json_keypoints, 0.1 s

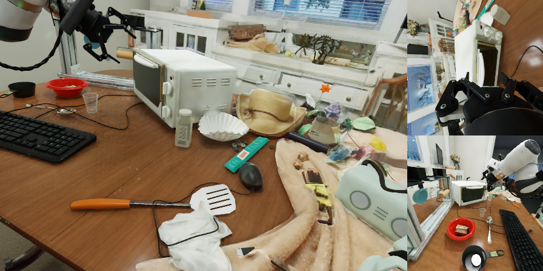R 612 -74 221, 62 -53 -58, -51 29 -81, 87. Camera 21 -638 352, 81 37 -45, 47 -88 11
{"arm": {"points": [537.6, -10.6, 290.3, 639.3, -89.5, 263.9, 584.3, -58.6, 177.2]}}

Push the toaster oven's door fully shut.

{"done": true}
